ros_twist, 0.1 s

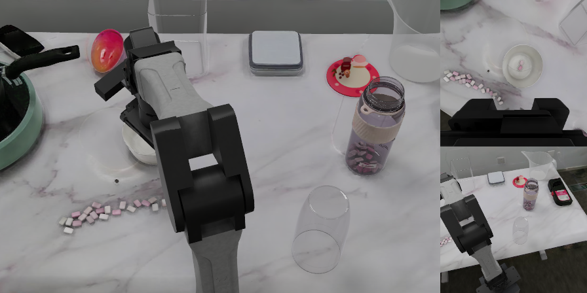R 353 -24 94, 25 0 -97, 46 -88 12, 25. Camera -285 103 941, 59 -19 -79, -31 -95 0

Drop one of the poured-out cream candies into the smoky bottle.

twist: {linear: {x: -0.143, y: 0.003, z: -0.080}, angular: {x: -0.19, y: 0.83, z: 1.21}}
gripper: {position: 0.024}
